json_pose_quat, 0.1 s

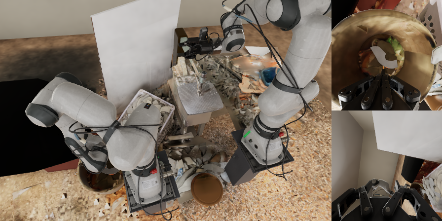R 489 -19 288, 13 99 -1, 20 -3 -98, 78. L 209 540 -262, -5 -8 -100, 25 -97 6, 1. Camera -361 316 990, 56 -18 -81, -29 -96 1
{"right": {"position": [0.489, -0.019, 0.288], "rotation": [0.694, -0.710, -0.026, -0.117], "gripper": 0.078}, "left": {"position": [0.209, 0.540, -0.262], "rotation": [0.035, 0.991, 0.124, -0.029], "gripper": 0.001}}

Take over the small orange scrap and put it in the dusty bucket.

{"right": {"position": [0.490, -0.021, 0.291], "rotation": [0.697, -0.706, -0.023, -0.119]}, "left": {"position": [0.206, 0.535, -0.331], "rotation": [0.026, 0.994, 0.108, -0.026], "gripper": 0.000}}
